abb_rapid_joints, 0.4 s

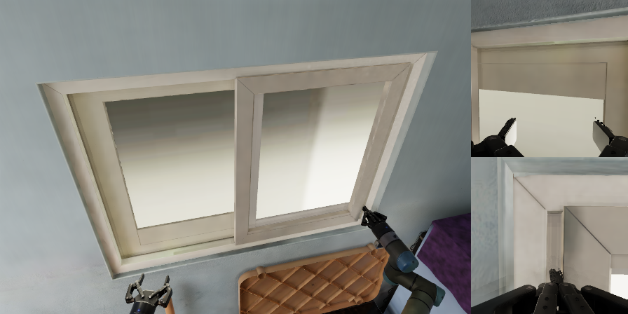R joints 32 -49 50 -182 -33 1, 738 -822 699, 100 -1 0, 1 100 1, 0. L joints 52 -101 108 -187 -74 1, 576 142 758, 94 -35 0, 35 94 0, 87. Camera -128 26 1750, 79 -20 -58, -24 -97 0
T_ROB_R: MoveAbsJ [32.2,-48.6,50.4,-182.2,-33.4,1.2], vmax, fine, tool0;
T_ROB_R: g_MoveTo 0.3;
T_ROB_L: MoveAbsJ [52.4,-100.9,108.0,-187.3,-73.6,0.6], vmax, fine, tool0;
T_ROB_L: g_MoveTo 87.0;

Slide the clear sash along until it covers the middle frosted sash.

T_ROB_R: MoveAbsJ [33.9,-50.1,52.8,-183.2,-34.8,1.1], vmax, fine, tool0;
T_ROB_R: g_MoveTo 0.0;
T_ROB_L: g_MoveTo 87.6;
